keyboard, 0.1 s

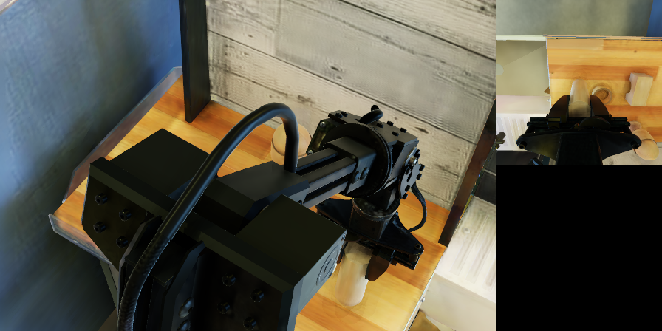R 103 584 335, 0 100 1, -86 -1 51, 29. Camera 681, 0 80 60, 100 0 0

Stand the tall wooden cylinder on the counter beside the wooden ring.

> f2 s1 x29
